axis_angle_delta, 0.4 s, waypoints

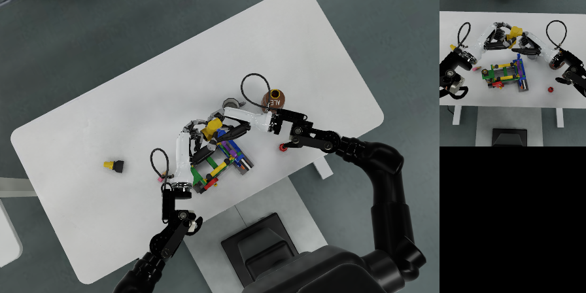R 489 -2 270, -12 91 39, 99 16 -6, 35, tips -67 131 180, -66 179 195, -65 125 143, -84 131 131, -103 137 120. L 496 -11 332, 16 -98 12, 98 16 -8, 25, tips 38 114 195, 42 172 210, 45 124 155, 66 127 146, 87 134 139. Camera 343 54 1395, 9 -5 -99, -48 -88 0

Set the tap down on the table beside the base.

right position: 1.0 -5.6 0.3; rotation: -0.21 0.12 -0.97 0.5; gripper: 4.1; thumb: 0.0 0.1 0.0; index: 0.0 -0.1 0.0
left position: 0.0 0.0 0.0; gripper: 0.0; thumb: 0.0 0.0 0.0
